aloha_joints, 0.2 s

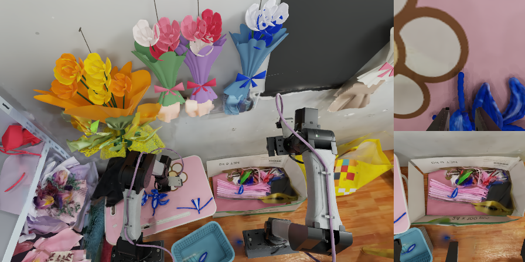R joints -14 75 89 -79 -6 -11, 272 -324 771, 44 -1 -90, -2 -100 0, 90. L joints -17 135 61 -16 -1 68, 317 179 337, 0 1 -100, -100 -8 0, 19. Camera -93 12 1455, 57 -3 -82, -10 -99 -3
[-0.298, 2.362, 1.067, -0.281, -0.011, 1.195, 0.21, -0.237, 1.302, 1.557, -1.379, -0.097, -0.192, 1.00]

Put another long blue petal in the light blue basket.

[-0.298, 2.437, 1.088, -0.222, -0.009, 1.181, 0.21, -0.237, 1.302, 1.557, -1.379, -0.097, -0.192, 1.00]
